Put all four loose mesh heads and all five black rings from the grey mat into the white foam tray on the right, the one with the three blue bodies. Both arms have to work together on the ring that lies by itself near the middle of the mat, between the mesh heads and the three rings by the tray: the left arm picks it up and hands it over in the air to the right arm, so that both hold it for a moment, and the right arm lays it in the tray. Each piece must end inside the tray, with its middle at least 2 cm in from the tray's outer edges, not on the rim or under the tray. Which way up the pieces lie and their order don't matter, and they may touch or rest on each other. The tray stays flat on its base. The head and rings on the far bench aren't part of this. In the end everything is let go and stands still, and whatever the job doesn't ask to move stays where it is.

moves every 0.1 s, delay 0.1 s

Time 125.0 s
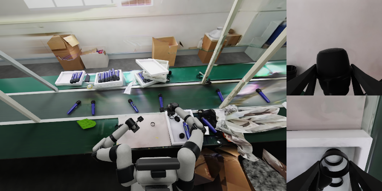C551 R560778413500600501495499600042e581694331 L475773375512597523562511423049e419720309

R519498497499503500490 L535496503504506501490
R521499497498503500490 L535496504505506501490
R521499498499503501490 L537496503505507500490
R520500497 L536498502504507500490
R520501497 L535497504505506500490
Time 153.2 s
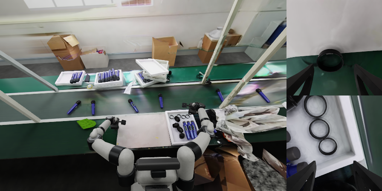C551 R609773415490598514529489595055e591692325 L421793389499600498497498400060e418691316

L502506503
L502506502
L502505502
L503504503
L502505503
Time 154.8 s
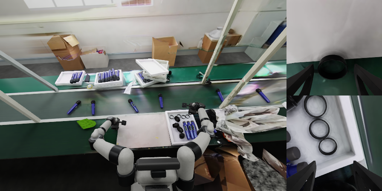C551 R609773415490598514529489595055e591692325 L422797390500600499496499400047e419693317

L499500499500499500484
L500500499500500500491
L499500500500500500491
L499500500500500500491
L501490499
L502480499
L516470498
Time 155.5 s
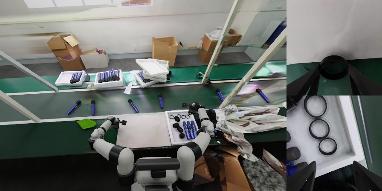C551 R609773415490598514529489595055e591692325 L423795389501600499495499400041e418691316

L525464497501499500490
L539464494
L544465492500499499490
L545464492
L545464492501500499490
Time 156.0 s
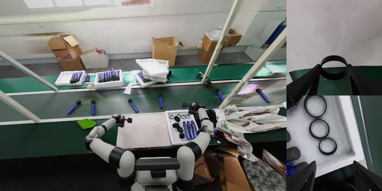C551 R609773415490598514529489595055e591692325 L443778386502600500498500400041e418681314

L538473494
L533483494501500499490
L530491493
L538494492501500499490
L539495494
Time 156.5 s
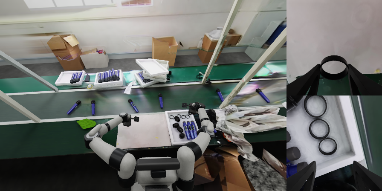C551 R609773415490598514529489595055e591692325 L459770383502600502500502400041e420677316

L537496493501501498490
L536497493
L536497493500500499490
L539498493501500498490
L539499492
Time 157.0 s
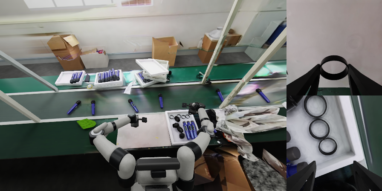C551 R609773415490598514529489595055e591692325 L478769380504600504501504400041e425680322

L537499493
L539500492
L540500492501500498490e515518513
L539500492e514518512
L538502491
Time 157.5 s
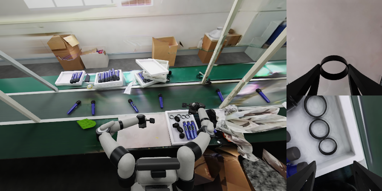C551 R609773415490598514529489595055e591692325 L494769377505600504502504400041e432685327

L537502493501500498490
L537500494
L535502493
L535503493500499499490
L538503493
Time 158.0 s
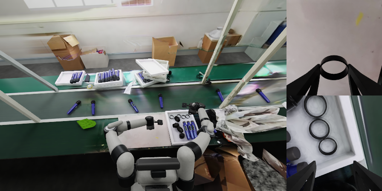C551 R609773415490598514529489595055e591692325 L512770374507600506502506400041e443693333

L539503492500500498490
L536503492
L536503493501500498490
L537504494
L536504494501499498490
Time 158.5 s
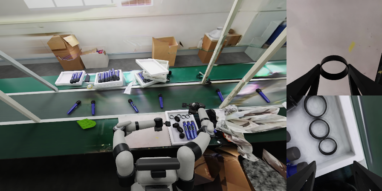C551 R609773415490598514529489595055e591692325 L530773370509599507503506400041e456700336

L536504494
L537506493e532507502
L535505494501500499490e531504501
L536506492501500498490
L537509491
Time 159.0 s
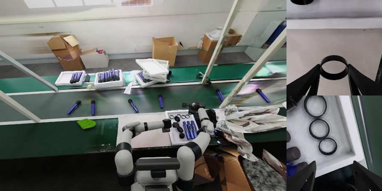C551 R609773415490598514529489595055e591692325 L545775369511599509505509400041e470705337

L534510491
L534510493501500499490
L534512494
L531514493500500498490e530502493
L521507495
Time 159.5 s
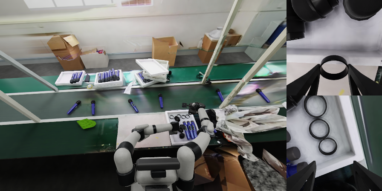C551 R609773415490598514529489595055e591692325 L560782366511599510507509401041e484709335

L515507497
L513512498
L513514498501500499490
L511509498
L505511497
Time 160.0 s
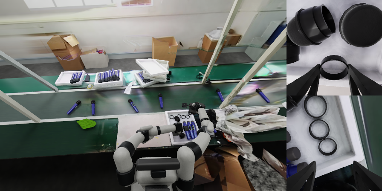C551 R609773415490598514529489595055e591692325 L566786365513599510507509401041e491710332

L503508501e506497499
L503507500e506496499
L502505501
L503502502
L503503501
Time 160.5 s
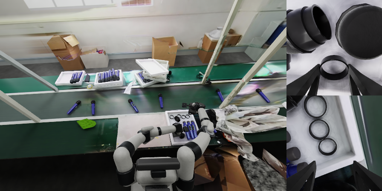C551 R609773415490598514529489595055e591692325 L566790365513599510507509401041e493710332

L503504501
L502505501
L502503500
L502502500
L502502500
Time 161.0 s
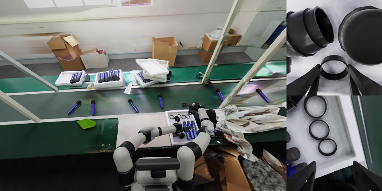C551 R609773415490598514529489595055e591692325 L567791366512599510508510401041e494710331

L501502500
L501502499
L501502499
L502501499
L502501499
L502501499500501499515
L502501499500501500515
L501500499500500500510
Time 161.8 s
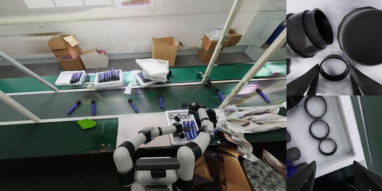C551 R609773415490598514529489595055e591692325 L567791366513599511507510401053e494710331

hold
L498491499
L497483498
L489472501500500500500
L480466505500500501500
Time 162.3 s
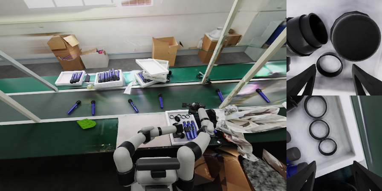C551 R609773415490598514529489595055e591692325 L566783364514598510505509401054e489708333

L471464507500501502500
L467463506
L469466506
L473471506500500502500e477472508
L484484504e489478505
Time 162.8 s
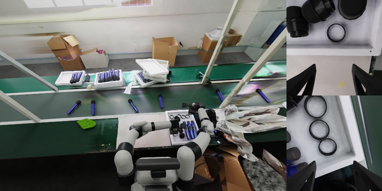C551 R609773415490598514529489595055e591692325 L555769364513599507504506400054e479701337

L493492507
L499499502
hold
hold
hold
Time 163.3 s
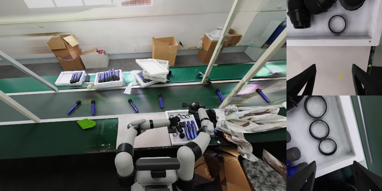C551 R609773415490598514529489595055e591692325 L553766366512599508504508400054e476697338

hold
hold
hold
hold
hold
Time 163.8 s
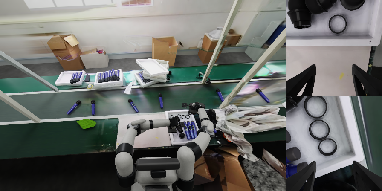C551 R609773415490598514529489595055e591692325 L553766366512599508504508400054e476697338

hold
hold
hold
hold
hold
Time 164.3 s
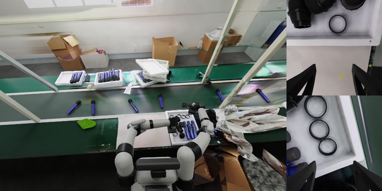C551 R609773415490598514529489595055e591692325 L553767366512599508504508400054e476697338

done
